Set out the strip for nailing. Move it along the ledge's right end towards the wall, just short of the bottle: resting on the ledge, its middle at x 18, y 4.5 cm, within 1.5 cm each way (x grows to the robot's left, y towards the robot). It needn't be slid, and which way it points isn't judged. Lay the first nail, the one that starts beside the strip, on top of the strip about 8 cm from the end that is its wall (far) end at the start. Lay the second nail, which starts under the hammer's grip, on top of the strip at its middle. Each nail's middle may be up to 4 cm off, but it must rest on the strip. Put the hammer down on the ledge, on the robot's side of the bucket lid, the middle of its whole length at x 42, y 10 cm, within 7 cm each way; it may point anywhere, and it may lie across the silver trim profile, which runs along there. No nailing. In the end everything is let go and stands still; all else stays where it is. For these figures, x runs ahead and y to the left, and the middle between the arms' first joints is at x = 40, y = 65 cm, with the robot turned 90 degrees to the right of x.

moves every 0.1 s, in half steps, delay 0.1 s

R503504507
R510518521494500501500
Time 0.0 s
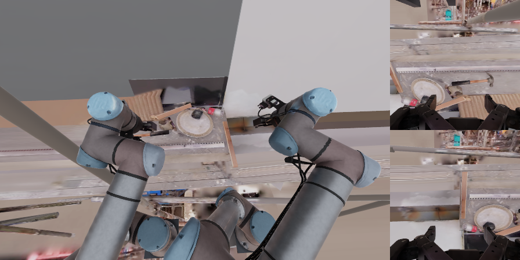C551 R580635367498587549400500495087 L441637360499589545400500497088

R520542546490500505500
R529574578481500507500
R533610609476500508500
R529648637469500508500
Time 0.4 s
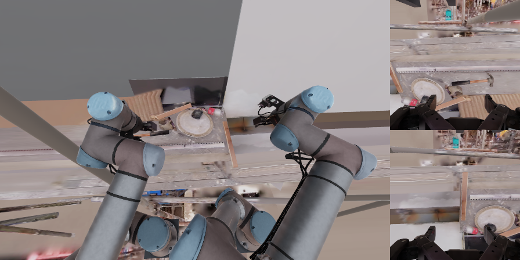C551 R582640372496589545400498495087 L441637360499589545400500497088

R516690657462498507500
R508658626469498504500
R490688631467498503500
R470718633465498499500
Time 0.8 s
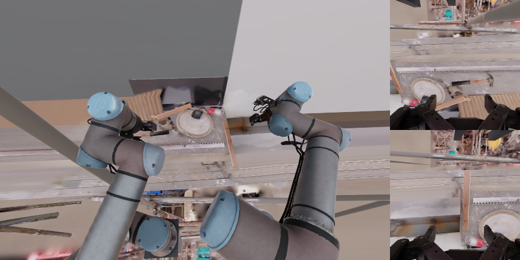C551 R585659388493594533400494495087 L441637360499589545400500497088

R471678605472498499500
R452712605469498497500
R436734597468498494500
R446690574474498496500
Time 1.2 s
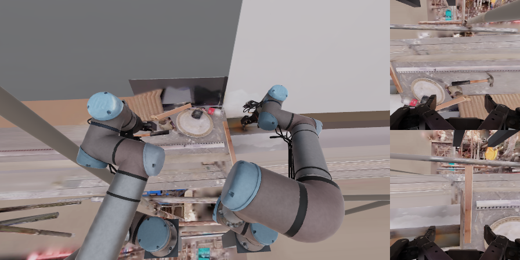C551 R582682402493598520400494495087 L441637360499589545400500497088

R431710567474498493500
R422714555475498491500
R417718544474496488500
R422702533479496489500
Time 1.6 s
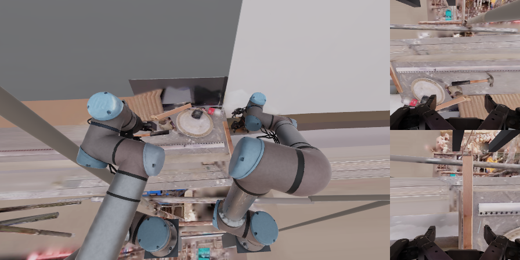C551 R574707410495600509400496495087 L441637360499589545400500497088

R438658520482498491500
R458606511490498494500
R475562506493500496500
R486532503
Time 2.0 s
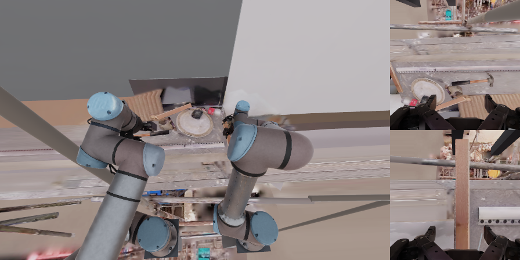C551 R566728413499600501400499494087 L441637360499589545400500497088

R493516503
R496508502
R499504502
hold
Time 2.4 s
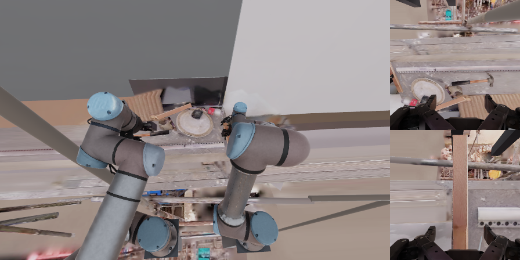C551 R565731414500600500400500494087 L441637360499589545400500497088

hold
hold
hold
R500504500500498500470
R498510499500498500470
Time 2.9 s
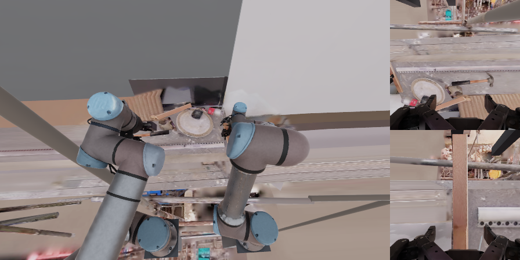C551 R565731414500600500400500494087 L441637360499589545400500497088

R497514501500498500470
R497514498
R497516498500500500479
R497516498500500500494
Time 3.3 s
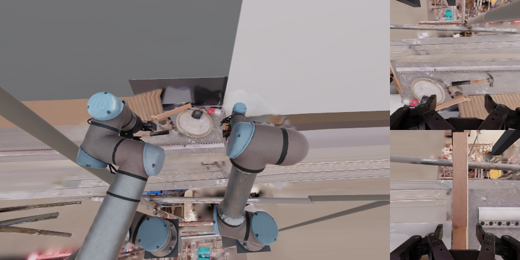C551 R565732414500600500400500494060 L441637360499589545400500497088

R497516498
R497516498
R499514497
R499514497
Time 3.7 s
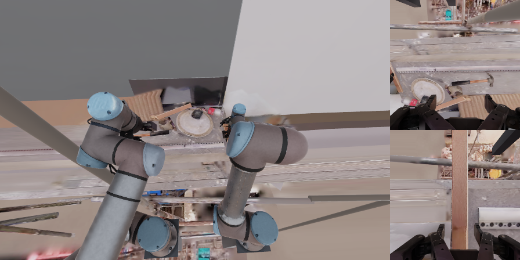C551 R564734414500600500400500494057 L441637360499589545400500497088

R499512497
R499512497
R499512497
R499510497
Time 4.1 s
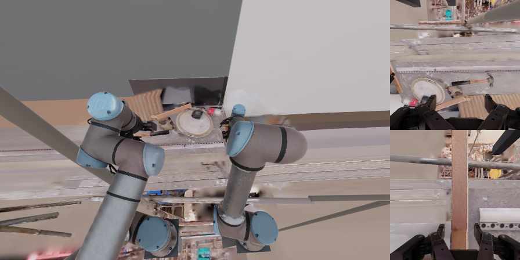C551 R564735414500600500400500494057 L441637360499589545400500497088

R499510497
R499510497
R499510497
R499510497
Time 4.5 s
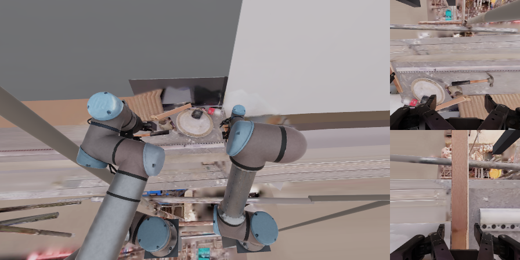C551 R564736414500600500400500494057 L441637360499589545400500497088

R498510499
R498510499
R498510499
R499508497
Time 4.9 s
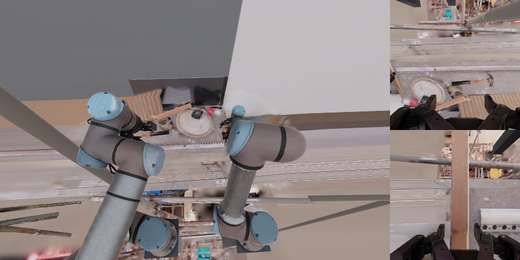C551 R564737414500600500400500494057 L441637360499589545400500497088

R499506497
R499504497
hold
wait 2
R501502498500500500460
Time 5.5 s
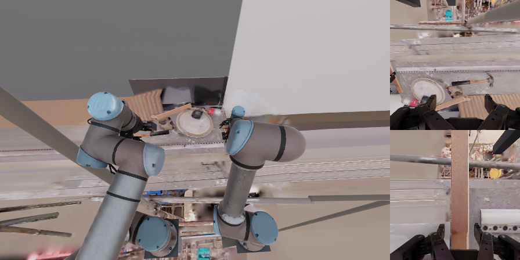C551 R564738414500600500400500494057 L441637360499589545400500497088

R500502500500500500460
R500500500500500500460
hold
R500500500500500500460
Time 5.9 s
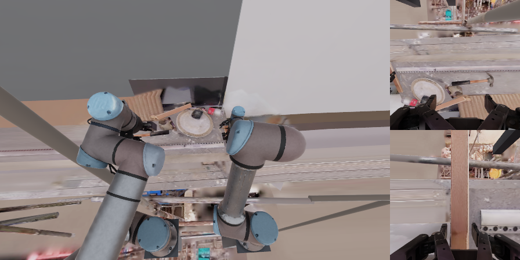C551 R564738414500600500400500494040 L441637360499589545400500497088

R500500500500500500466
R500500500500500500466
R500500500500500500466
R500492500
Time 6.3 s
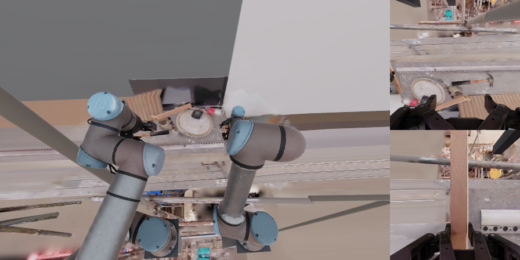C551 R564738414500600500400500494033 L441637360499589545400500497088

R500484500
R499482509
R497480519
R495480530
R495484535
R494490536
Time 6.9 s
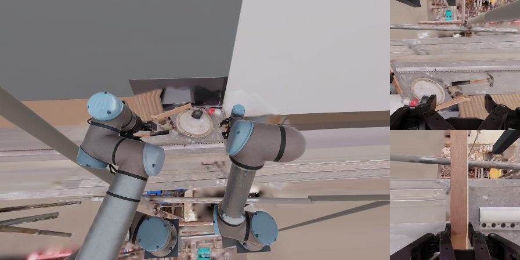C551 R564736415500600500400500494033 L441637360499589545400500497088

R492496538500502500490
R494500539
R493504541
R495508530
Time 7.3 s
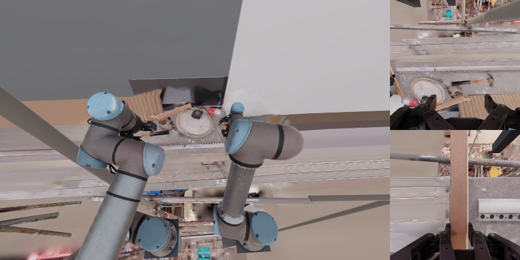C551 R563736420500600500400500494033 L441637360499589545400500497088

R496512521
R497512512
R497512508
R498508506
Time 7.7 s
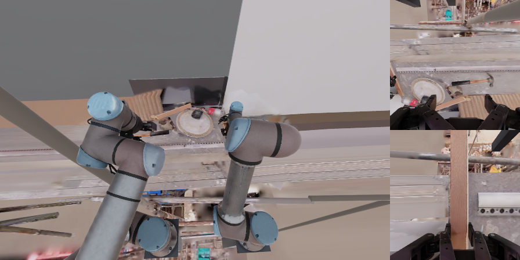C551 R563737422500600500400500494033 L441637360499589545400500497088

R500504504
R501502503500502500518
R499500502500502500518
R499500502500502500518
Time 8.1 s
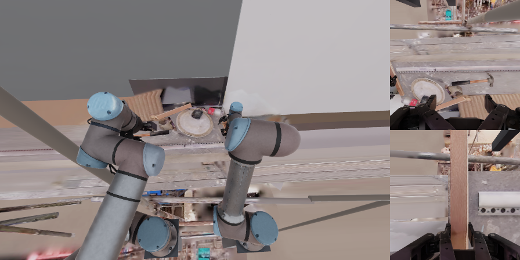C551 R563738423500600500400500495033 L441637360499589545400500497088

R499500502500500500518
R500486500500500500518
R500472500
R485462505500506500500
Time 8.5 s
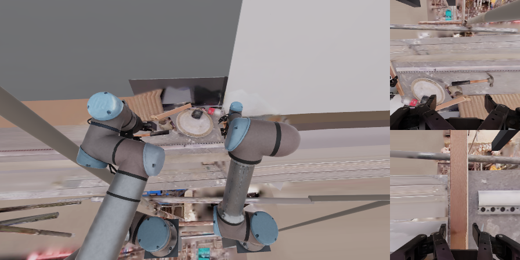C551 R562738423500600500400500495051 L441637360499589545400500497088

R472454511500512500500
R459454516500520500464
R449454520500524500464
R444456521500526500464
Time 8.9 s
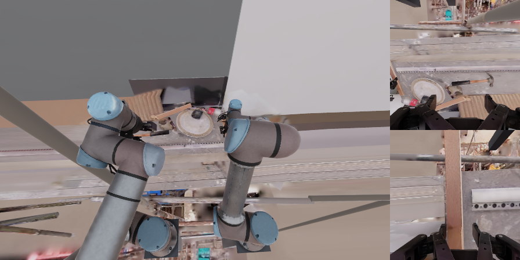C551 R560733424500600499400500499051 L441637360499589545400500497088

R441456522502526501490
R454466516502520501474
R469476511502514501488
R482484505500508500500
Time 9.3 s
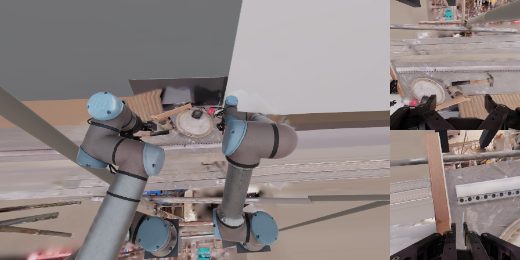C551 R553729426500600500400500510015 L441637360499589545400500497088

R492490502
R494492501
R497494501
hold
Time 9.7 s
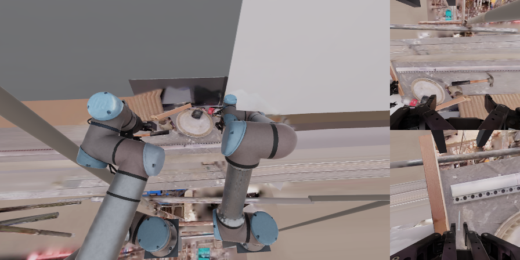C551 R552728427500600499401500512015 L441637360499589545400500497088

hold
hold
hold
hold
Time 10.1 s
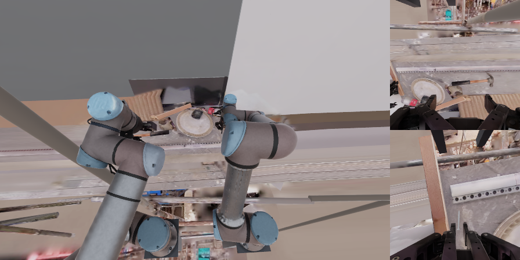C551 R552727427500600499401500512015 L441637360499589545400500497088

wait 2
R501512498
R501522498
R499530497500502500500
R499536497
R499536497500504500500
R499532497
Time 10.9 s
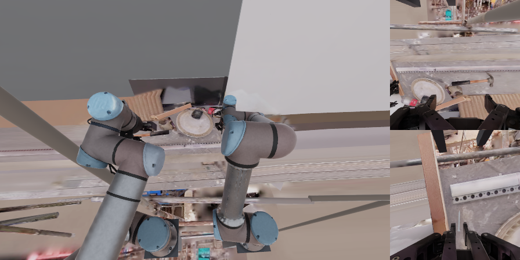C551 R552729427500600500401500513015 L441637360499589545400500497088

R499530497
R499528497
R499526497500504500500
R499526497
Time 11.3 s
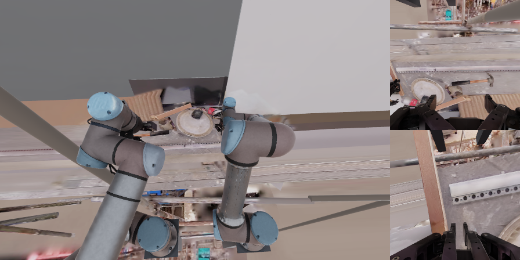C551 R552732427500600500401500514015 L441637360499589545400500497088

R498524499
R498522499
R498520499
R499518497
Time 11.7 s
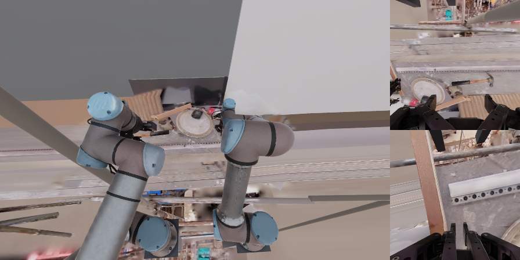C551 R552735427500600500401500515015 L441637360499589545400500497088

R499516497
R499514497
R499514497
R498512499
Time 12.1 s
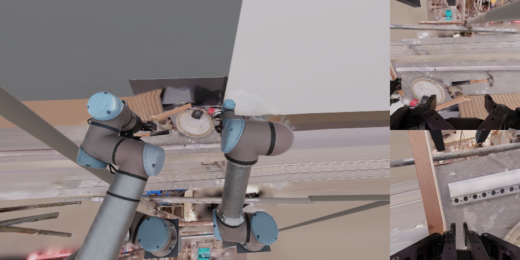C551 R552736427500600500401500515015 L441637360499589545400500497088

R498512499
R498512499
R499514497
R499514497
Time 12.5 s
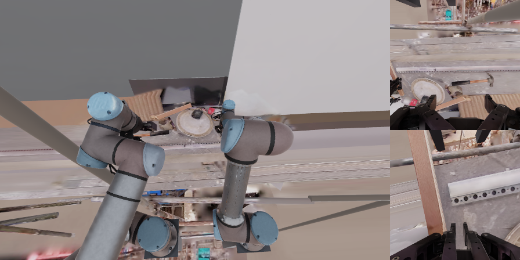C551 R551737427500600500401500515015 L441637360499589545400500497088

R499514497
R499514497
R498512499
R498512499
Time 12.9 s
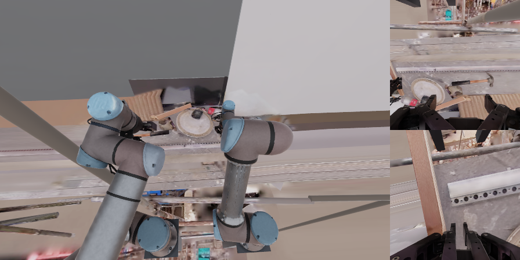C551 R551738427500600500401500515015 L441637360499589545400500497088

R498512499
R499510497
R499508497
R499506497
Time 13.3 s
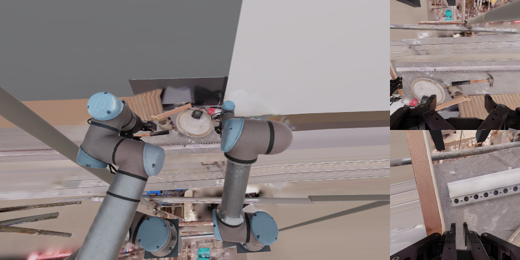C551 R551739427500600500401500515015 L441637360499589545400500497088

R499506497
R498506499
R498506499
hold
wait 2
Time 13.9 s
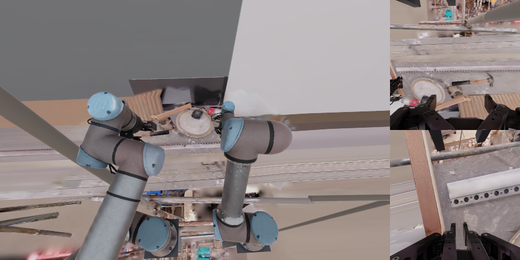C551 R551740427500600500401500515015 L441637360499589545400500497088

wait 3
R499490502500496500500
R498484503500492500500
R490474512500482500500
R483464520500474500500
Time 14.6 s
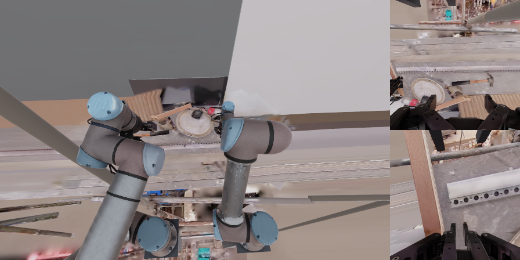C551 R551740426500600500401500514015 L441637360499589545400500497088

R469454535500466500500
R458450544500460500500
R459456542500464500500
R463466536500470500500
